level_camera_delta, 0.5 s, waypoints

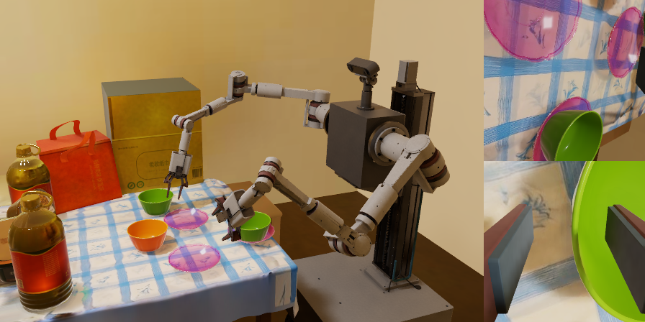R -297 832 1844, -23 97 -12, -97 -25 -9, 41. L -70 698 1307, -40 70 59, -38 -71 59, 78. Base. Camera 905, 0 34 94, 100 0 0

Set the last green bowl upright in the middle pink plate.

R496504496500500502459 L500500500500500500500 B500500500
